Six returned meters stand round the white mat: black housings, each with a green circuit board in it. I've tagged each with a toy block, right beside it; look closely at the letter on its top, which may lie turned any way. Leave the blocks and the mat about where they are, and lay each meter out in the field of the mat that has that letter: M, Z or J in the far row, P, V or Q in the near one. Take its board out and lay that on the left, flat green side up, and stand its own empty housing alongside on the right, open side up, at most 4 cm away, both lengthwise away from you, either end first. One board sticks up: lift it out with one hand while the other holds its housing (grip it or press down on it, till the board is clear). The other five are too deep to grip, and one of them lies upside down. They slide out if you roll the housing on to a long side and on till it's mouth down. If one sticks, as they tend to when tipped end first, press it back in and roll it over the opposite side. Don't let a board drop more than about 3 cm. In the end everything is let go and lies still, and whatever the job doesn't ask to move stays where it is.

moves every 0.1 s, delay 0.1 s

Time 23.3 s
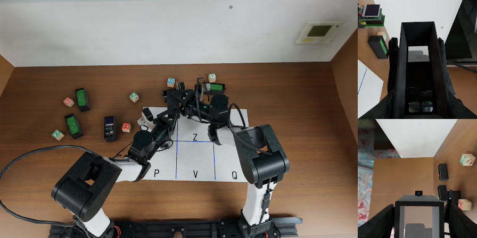C564 R490682363411499546499600499078 L495682348556501583500400501040

R510502494 L493506498
R524503486500501498500 L490504490499499500490
R535503478499501497500 L486501482500500500490
R546498470499502493500 L486500484
R551491466500504489500 L488501489
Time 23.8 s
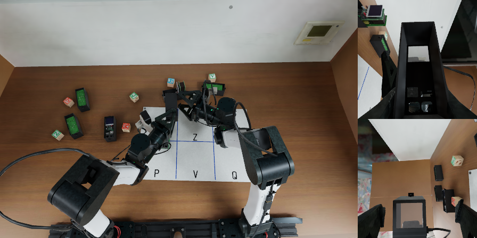C564 R501685360413505550501600493080 L493681344556500583500400500040

R554490462500506483500 L499507495499499506490
R555491462501508479500 L509511497498499511490
R557492463502509475500 L526514500499500522490
R559493465503510472500 L540512502501500530490
R563495467503511469500 L549505506505500537490
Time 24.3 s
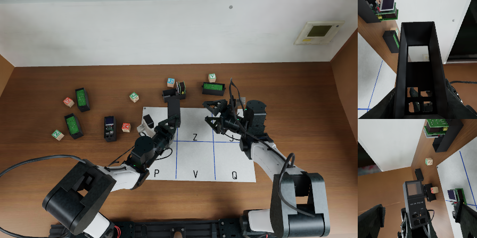C564 R525683344425534557523594473080 L500689341557517580520402507040

R567494470504511467500 L552503509508500542490
R571489474505511464500 L552505511508499544490
R573487475504511462500 L552513512508498546490
R575490473502511461500 L551521512506498548490
R577492471499511461500 L550522512506498549490
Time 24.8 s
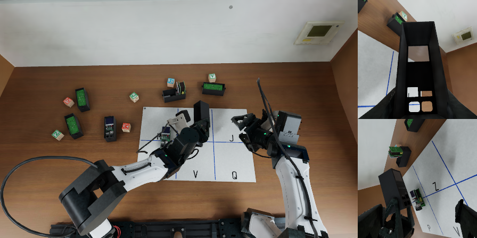C564 R553682329456564563548576456080 L526693340545544577571429500040

R578494469496511461500 L549518513506498547490
R579494468494512461500 L548516513507498545490
R579495465493512461500 L544517513507498540490
R579495462490513461500 L540520514507498537490
R579495460488513462500 L533528517506498529490
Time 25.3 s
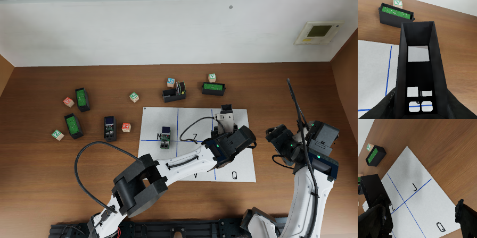C564 R585681316501580560564546438080 L549699340517561578598481494040

R578494459486513463500 L528534519506498522490
R572494460486513466500 L518540520504497514490
R566493463487512468500 L513544519503497509490
R547496470489508476500 L506537514502497507490
R530501475490505484500 L501530511501498506490
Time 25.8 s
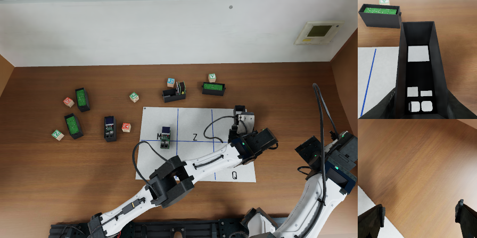C564 R613678303544577546561511422080 L560711346508559580600496493040

R513506483492502491500 L497520508501498505490
R504508488493501495500 L495514507501498504490
R499509491495500498500 L494513507501497504490
R498509492496500499500 L493514506501497504490
R497509493497500500500 L493515506501497504490
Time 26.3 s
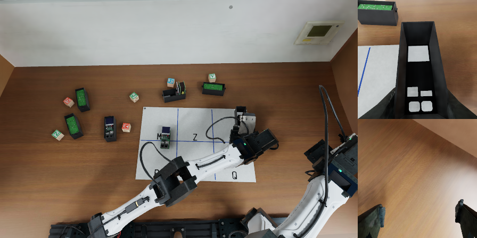C564 R617677300550576542561503421080 L561712346508559580600497493040

R497509493497500500500 L493517505501497504490
R497509494497500500500 L493517505501497504490
R496509494 L493517505500497504490
R496509494 L493517505500498504490
R496509494 L493517505500498504490
R496509494 L493517505500498504490
R496509494 L493517505500498504490
R497506495 L493517505500498504490
R499503497 L493517505500498504490
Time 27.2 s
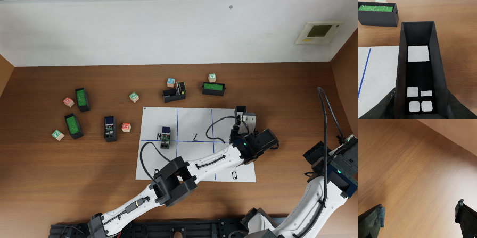C564 R617679299550577540561502421080 L561712346507559580600497493040

R499501499 L493517505500498504490
L493517505500498504490
L494513504500498503490
R499502499 L497505503
L498499503
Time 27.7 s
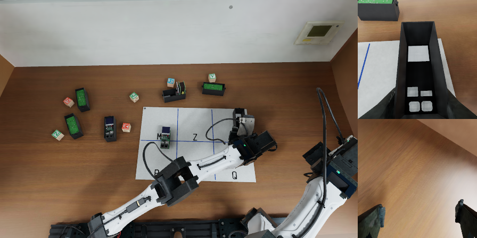C564 R617679299551577540561501420080 L560716346505560580600500493040

L498498503
L498498504
L498498503
L498498503
L498499503
L498499503
L498498503
L498498503
L498498503
L497503503
L496507504
L495516504
L491526503499498503490
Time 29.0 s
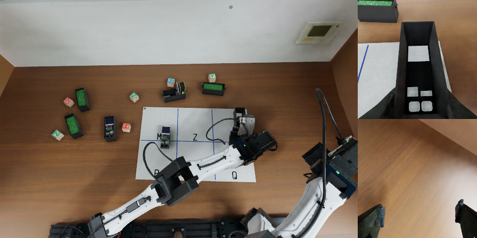C564 R616679299550577540561501421080 L561716347507558581600498493040

L490530502498498504490
L490531502498498504490
L490526502498498503490
L490520503499498502490
L491513503
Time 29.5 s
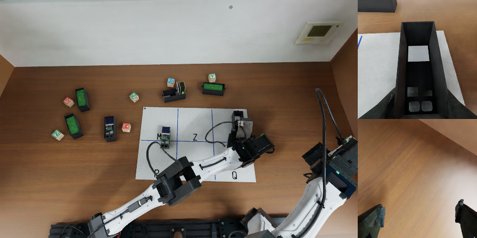C564 R616679299550577540561501421080 L561723347505559581600500493040

L491511503
L491508503499498502530
L492507502499498502530
L493500500499498501520
L494493497
